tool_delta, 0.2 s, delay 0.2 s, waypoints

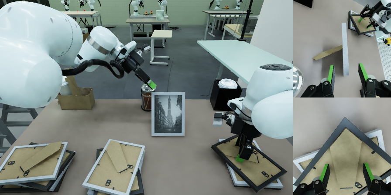R 347 516 420, 1 100 1, 38 -1 92, 71. L 27 366 659, 72 61 -33, 3 -50 -86, 53. Camera 565, 0 54 84, 100 0 0

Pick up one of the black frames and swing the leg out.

R501499502499501501460 L499499500500500500499
